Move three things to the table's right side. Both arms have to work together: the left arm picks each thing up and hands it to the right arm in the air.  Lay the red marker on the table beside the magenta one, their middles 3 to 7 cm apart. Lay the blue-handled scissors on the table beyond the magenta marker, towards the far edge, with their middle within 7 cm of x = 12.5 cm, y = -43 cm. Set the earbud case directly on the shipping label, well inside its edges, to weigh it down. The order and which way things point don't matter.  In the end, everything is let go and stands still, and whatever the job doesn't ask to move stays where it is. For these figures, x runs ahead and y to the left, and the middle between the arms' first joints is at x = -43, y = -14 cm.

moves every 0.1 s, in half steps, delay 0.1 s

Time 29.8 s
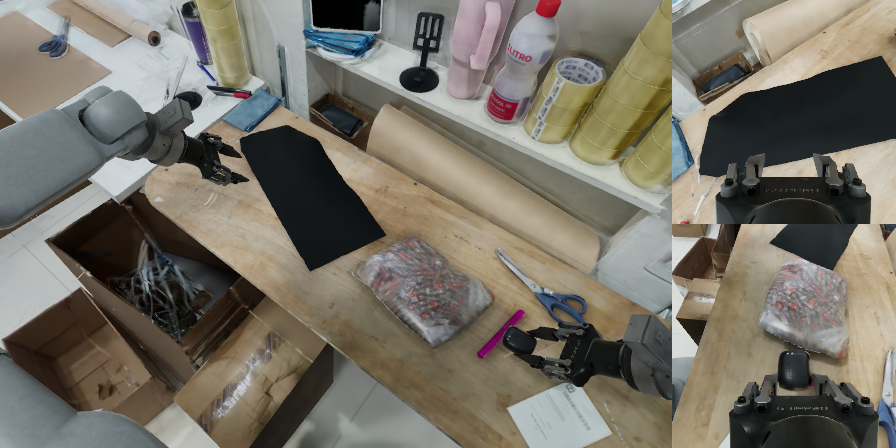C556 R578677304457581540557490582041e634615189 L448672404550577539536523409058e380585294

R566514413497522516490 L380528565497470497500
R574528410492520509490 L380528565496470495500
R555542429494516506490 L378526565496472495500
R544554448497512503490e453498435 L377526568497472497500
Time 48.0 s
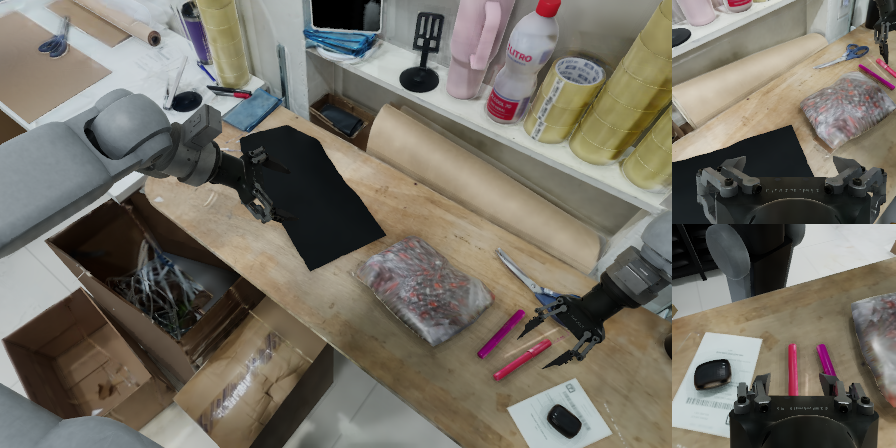C556 R587691307446579470451500587059e629592249 L482653369568570519518508402101e374589285

hold
hold
hold
hold
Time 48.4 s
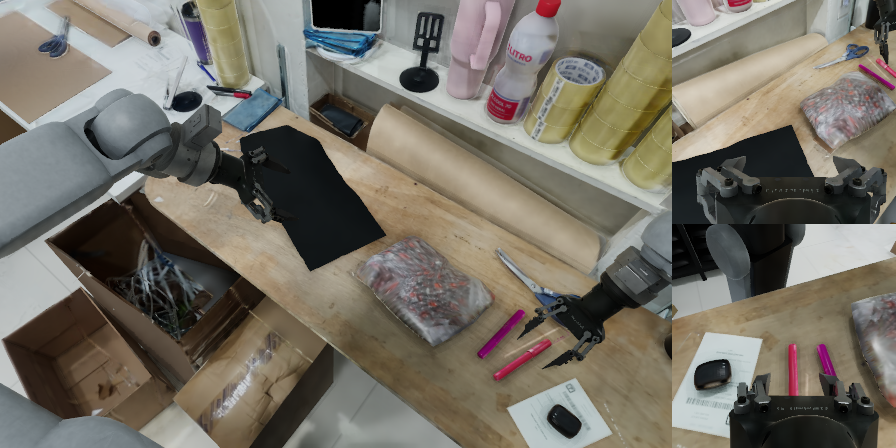C556 R587691307446579470451500587059e629592250 L482653369568570519518508402101e374589285

hold
hold
hold
hold
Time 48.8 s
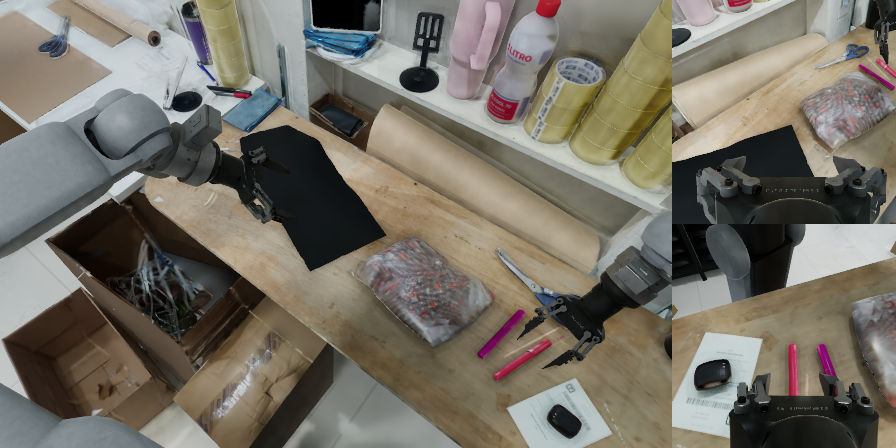C556 R587691307446579470451500587059e629592250 L482653369568570519518508402101e374589285

done
